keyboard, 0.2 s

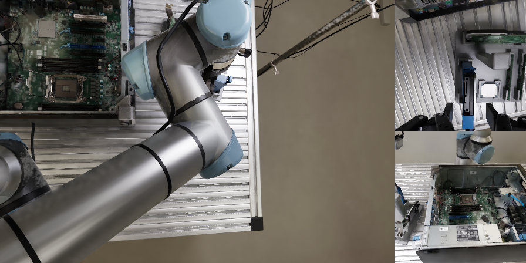R 170 676 197, 17 98 3, 20 -7 98, 49. Camera 867, 20 98 8, 98 -20 0

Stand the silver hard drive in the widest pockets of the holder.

> a2 r16
